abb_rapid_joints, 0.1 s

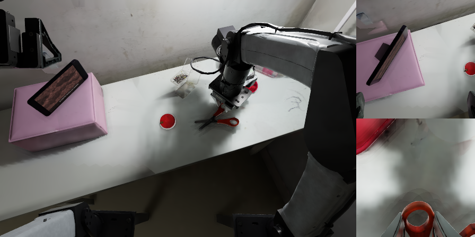R joints 17 116 81 -57 0 60, 344 -121 38, -4 -1 -100, -68 -73 3, 28. L joints 13 77 99 -84 7 10, 276 272 324, 49 0 -87, 1 -100 1, 98. Camera 48 5 569, 42 3 -91, 2 -100 -2
T_ROB_R: MoveAbsJ [17.1,115.7,80.6,-57.1,-0.4,59.9], vmax, fine, tool0;
T_ROB_R: g_MoveTo 27.6;
T_ROB_L: MoveAbsJ [13.1,76.6,98.6,-83.5,6.6,10.3], vmax, fine, tool0;
T_ROB_L: g_MoveTo 98.2;

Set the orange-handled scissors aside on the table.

T_ROB_R: MoveAbsJ [16.8,115.1,79.3,-54.8,-0.4,58.1], vmax, fine, tool0;
T_ROB_R: g_MoveTo 22.6;
